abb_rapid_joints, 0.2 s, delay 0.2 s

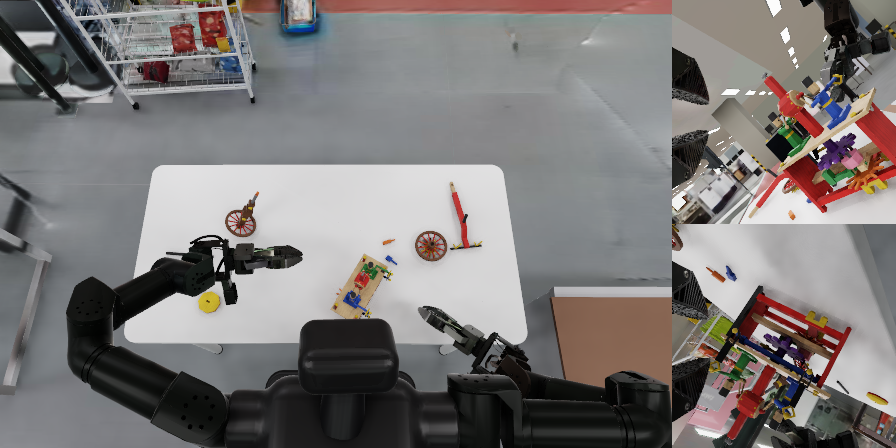R joints -23 -94 94 -124 74 28 -35, 272 -221 132, 61 74 -27, -24 50 83, 35. L joints -85 67 -123 -98 -76 1 57, 390 116 221, 8 -99 -6, 68 10 -72, 24. Camera 29 1 1346, 37 1 -93, 1 -100 -1
T_ROB_R: MoveAbsJ [-23.2,-93.7,94.1,-123.7,74.2,27.9,-35.0], vmax, fine, tool0;
T_ROB_R: g_MoveTo 35.3;
T_ROB_L: MoveAbsJ [-85.1,67.0,-122.9,-98.4,-75.8,1.1,57.0], vmax, fine, tool0;
T_ROB_L: g_MoveTo 24.2;

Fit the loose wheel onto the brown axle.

T_ROB_R: MoveAbsJ [-27.0,-94.9,89.8,-121.3,55.4,11.2,-38.0], vmax, fine, tool0;
T_ROB_R: g_MoveTo 35.4;
T_ROB_L: MoveAbsJ [-85.2,75.1,-121.9,-104.1,-65.8,-8.3,49.2], vmax, fine, tool0;
T_ROB_L: g_MoveTo 24.8;
